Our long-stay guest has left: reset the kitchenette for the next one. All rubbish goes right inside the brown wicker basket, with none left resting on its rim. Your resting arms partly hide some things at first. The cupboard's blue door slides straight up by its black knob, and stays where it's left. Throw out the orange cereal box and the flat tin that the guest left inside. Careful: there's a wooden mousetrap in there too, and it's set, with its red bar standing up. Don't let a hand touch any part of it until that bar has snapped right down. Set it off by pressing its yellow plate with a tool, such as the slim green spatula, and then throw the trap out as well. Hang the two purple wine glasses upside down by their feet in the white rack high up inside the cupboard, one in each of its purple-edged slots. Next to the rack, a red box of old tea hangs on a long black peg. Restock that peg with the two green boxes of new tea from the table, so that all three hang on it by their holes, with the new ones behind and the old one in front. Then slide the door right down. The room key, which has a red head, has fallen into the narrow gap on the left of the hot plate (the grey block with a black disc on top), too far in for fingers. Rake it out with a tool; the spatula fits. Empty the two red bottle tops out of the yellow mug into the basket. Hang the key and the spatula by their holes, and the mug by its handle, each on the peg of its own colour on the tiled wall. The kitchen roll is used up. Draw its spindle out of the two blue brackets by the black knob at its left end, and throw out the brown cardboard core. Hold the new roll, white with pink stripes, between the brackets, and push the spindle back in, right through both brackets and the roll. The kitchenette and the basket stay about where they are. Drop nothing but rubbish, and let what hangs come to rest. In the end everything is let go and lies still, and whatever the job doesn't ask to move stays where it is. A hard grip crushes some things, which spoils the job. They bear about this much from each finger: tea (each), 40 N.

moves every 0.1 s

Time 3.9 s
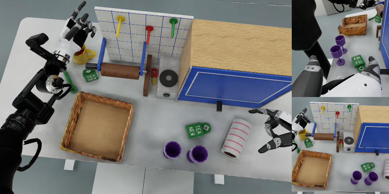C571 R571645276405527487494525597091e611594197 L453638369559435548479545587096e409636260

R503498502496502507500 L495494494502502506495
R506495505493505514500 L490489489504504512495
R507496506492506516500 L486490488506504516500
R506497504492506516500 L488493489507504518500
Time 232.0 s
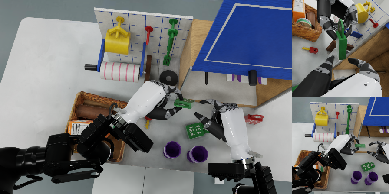C571 R535646292423531555532444576028e590641183 L523643294595533500517451586015e409643253

hold
hold
hold
R495501505500499499500
R491503509
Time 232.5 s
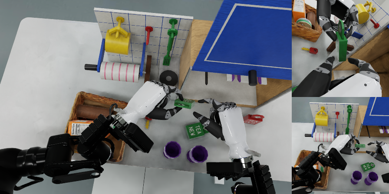C571 R534646293422532554531444577028e590642184 L523643294595532500517452586015e409643253

R493502508
R494502506
R494503505
R494503505
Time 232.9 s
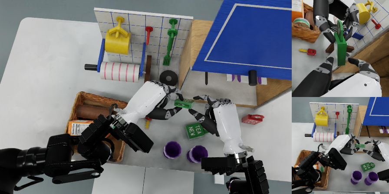C571 R531647295422532554531444577028e588644187 L523643294595532500517452586015e409643253

R495502504
R496502503
R496502503
R496503503
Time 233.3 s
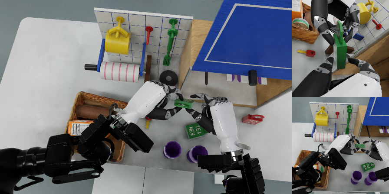C571 R529647297422532554531443577028e587646188 L523643294595532500517452586015e409643253

R495503503
R497502502e494505500
R499501501500500500469
R500502500500500500469
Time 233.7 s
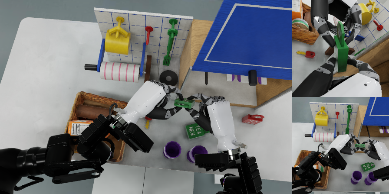C571 R528648297422531554530443577015e585647189 L523642294595532500517451586015e409643253

R502501501500500500488
R502501500500500500488
R502501500500500500488
hold
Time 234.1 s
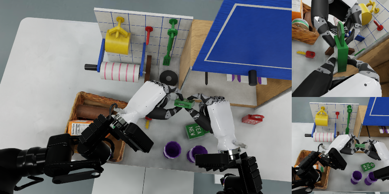C571 R528648297422531554530443577015e585647189 L523643294595532500517451586015e409643253

hold
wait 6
L500500500500500500520
L500500500500500500520
L500500500500500500513
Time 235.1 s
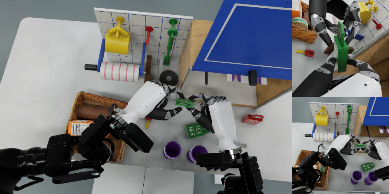C571 R529648298422531555531443576015e586647189 L523643294595532500517451586025e409643253

R497500499 L500500500500500500505
R497500499
hold
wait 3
L492491496
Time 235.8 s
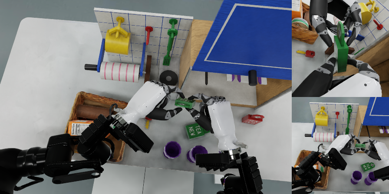C571 R528648297422531554530443577015e585647189 L522642294595532499517452586026e408643253

L484482492
L481481494501500500500
L482486497502501501500
R510501496494499502490 L481490500503503502500
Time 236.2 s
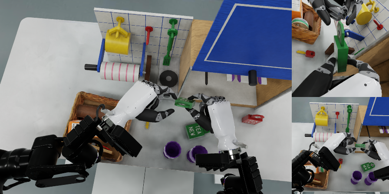C571 R529648297421531553531445578015e586646188 L515636291594533498519451585026e401639252

R520503492489499505490 L480492501504504502500
R523509492488499506490 L475493502506507505500e473481492
R520514494486498508490 L471494500507510507500e469474491
R518516498486498509490 L471498502508510509500
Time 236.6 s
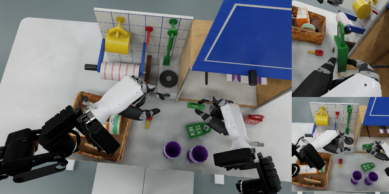C571 R536650295417530546534461586015e591642185 L507633290592538490531447579026e392632250

R516518501487498509490 L475501503509512511500
R515519507487498509490 L480503504509512511500
R514519512488498509490 L484504505509511511500
R511515520490499508490 L489506503509512511505
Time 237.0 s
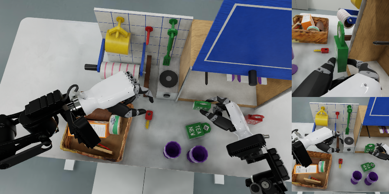C571 R542659298410525537534487593015e593640189 L499635290580555477556445562027e386621250

R509512526490500508490 L491507503509512511505
R506505526493500506490 L493509503509511511500
R504501523495500504490 L495509503510511511500
R502499513498500502490 L497510503510511512500
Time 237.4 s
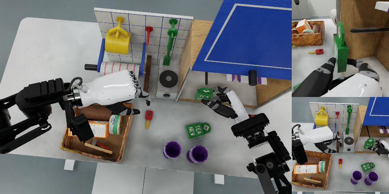C571 R544662306408521534535499594015e593642197 L496640290565571472574449543028e387616254

R501498505 L499510503510511512500
L501511503510511511500
L503512503510511511500
L504514503510511511505
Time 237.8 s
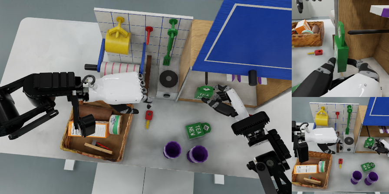C571 R544661307408521534534498594015e593642198 L496646290547584474588458523028e392613260

L504514503511511512505
L505517503511510512500
L506517504511510511500
L507521504510510512500
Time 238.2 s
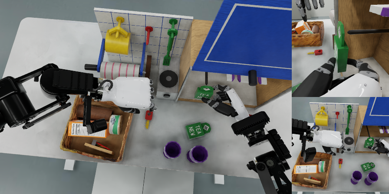C571 R544661307408521534535498594015e593642198 L497653291530594482595470506029e397611265

L508523505511510512500e522487516
L508525505511509512500e523487515
L507525507510508511500
L506515504506505506500
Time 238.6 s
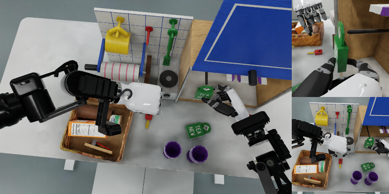C571 R544661307408521534535499594015e593642198 L500664293512599494599488490029e406608271

L504512503504503504500
L503514504504503504500e512490506
L503514503503503504500e513488507
L502509504504503504500
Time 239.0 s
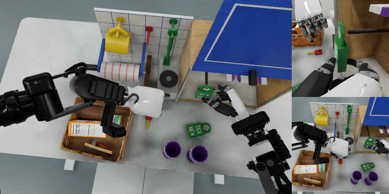C571 R544661307408521534535499594015e593642198 L501671294505600498599495484029e411605273

L503507504503502503500
L502506503
L501506502502501501500
L501506502e507490503
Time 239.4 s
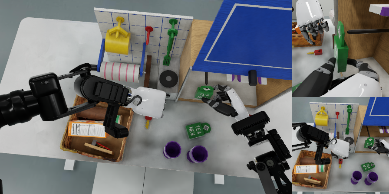C571 R544661307408521534535499594015e593642198 L501673295503600500598497483029e413605274

L501506501501501502500e508488503
L500504504502501503500
L502504503
L501502502
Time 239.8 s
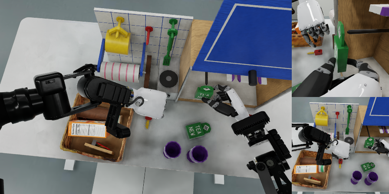C571 R544661307408521534535499594015e593642198 L502675295500600501598500482029e416603275

hold
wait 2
R500500502
R500500505
R499500506499500500490
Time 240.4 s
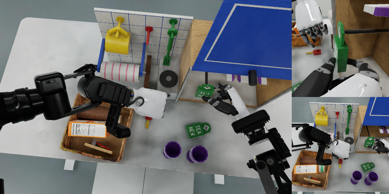C571 R545661309409521535535499594015e592642199 L502675295500600502598500482029e416603275

R499500503
R499500503
R499501504
R498500505
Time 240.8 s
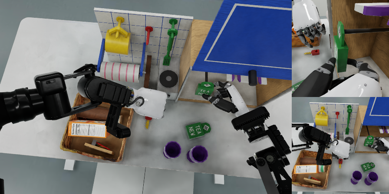C571 R545662310409521535535499594015e592642201 L502675295500600502598500482029e416603275

R498500503
R499500503
R499500504
R499500505
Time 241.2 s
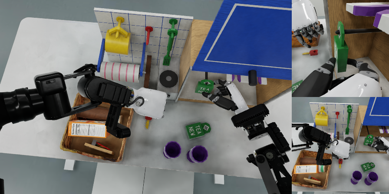C571 R545662312409522535535499594015e592642202 L502675295500600502598500482029e416603275

R499500503
R499500503
R499500505
R499500506
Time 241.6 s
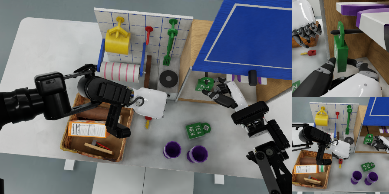C571 R545662314409521535535499594015e591643204 L502675295500600502598500482029e416603275

R499500503
R499500503
R499500504
R499500505
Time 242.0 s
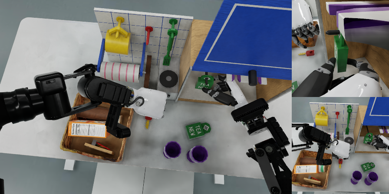C571 R545662316409521535535499594015e591643206 L502675295500600502598500482029e416603275

R499500503
R499500503
R499500505
R499500506
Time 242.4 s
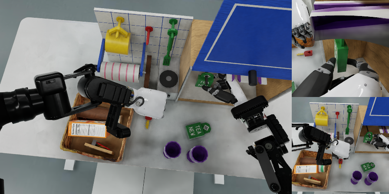C571 R546662318409521535535500594015e591643208 L502675295500600502598500482030e416603275

R499500503
R499500503
R499500504
R499500505
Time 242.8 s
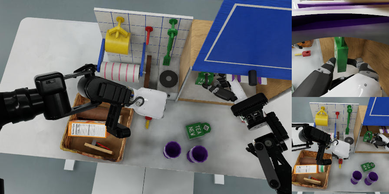C571 R546662319409521535535500594015e590643209 L502675295500600502598500482030e416603275

R499500504
R499500504
R499500504
R499500505
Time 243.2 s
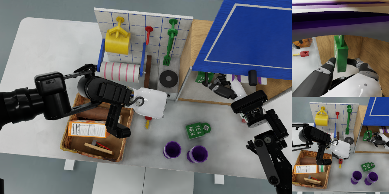C571 R546662321409521535535500594015e590643211 L502675295500600502598500482030e416603275

R499500503
R499500503
R499500505
R499500506
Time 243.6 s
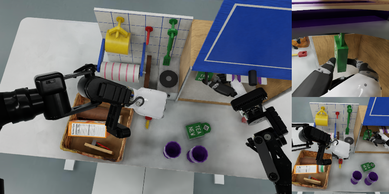C571 R546662323409521535535500594015e589643213 L502675295500600502598500482030e416603275

R499500503
R499500503
R499500504
R499500505
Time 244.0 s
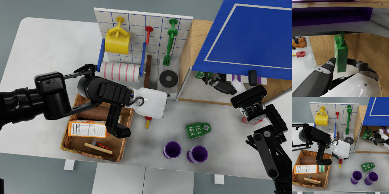C571 R546662325409521535535500594015e589643215 L502675295500600502598500482030e416603275

R499500503
R499500504
R499500505
R499500505
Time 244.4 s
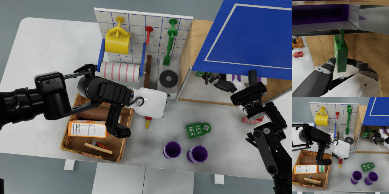C571 R547662327409521535535500594015e588642216 L502675295500600502598500482030e416603275

R499500503
hold
hold
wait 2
R499501500 L499510500501499500500
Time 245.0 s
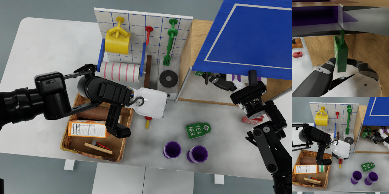C571 R547662327409521534535499594015e588642217 L502676296501600502598500482030e416603275

R499503500 L499520501501497500500
R499502500500500499516 L499523497
R500501500500500500516 L499519497
R500500500500500500510 L499514498
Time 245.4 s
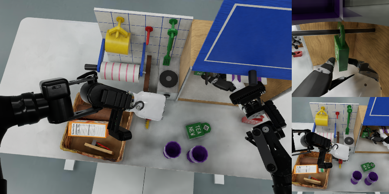C571 R546663328409522534535499594021e588642217 L501683296500600503599500484030e417607275

L499511498e504498501
R511505496 L500509498e505497502
R521509492 L500508500
R521509487499500497500 L500505500500499500467
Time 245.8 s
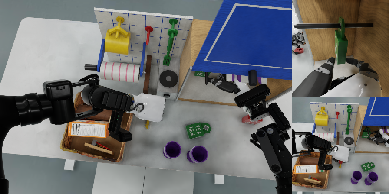C571 R550664325408522534534498594021e589642215 L502686296500600503599500484026e418607275

R513505484499499495500 L499503499499499500467
R506501481500498493500 L499502498499500500480
R504501479500498492500 L499502498499500500480
R501501475500498491507 L499502498500500500480
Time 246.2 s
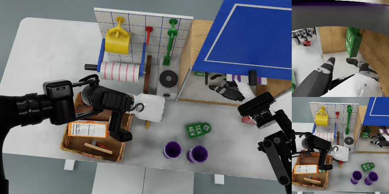C571 R552664318410531531531495595023e594639209 L502686296501600503599500485023e418606275

R499502472500497490507 L499502498
R496504468499496489514 L502493498e502491501
R494506466499496487512 L504484498e503486502
R492509467499494485517 L508476501
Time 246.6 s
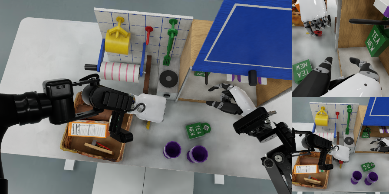C571 R548665305415546525523490597037e598635201 L502683294500600502599500485023e418604276

R491510470498492483514 L509474501
R493508477498492482515 L509473500
R495506482498492483511 L509472500
R497504487498492483509 L506482501
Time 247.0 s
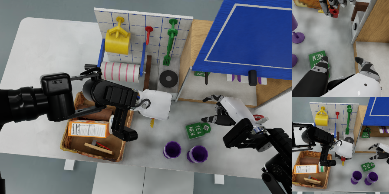C571 R545669297425565515511490599052e602630199 L505674294500600502599500485023e419599276

R497503490497491482506e509483513 L503493501
R497502493497491483508e507485516
R500499496499492483507
R499501494499492483500
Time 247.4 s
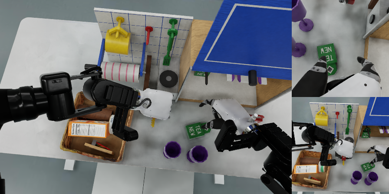C571 R544671292443582502496495600059e604625204 L506673294500600503599500485023e419598276

R498501494498491483500
R497502495498491483500
R496502495498492483500
R494503494498492484500
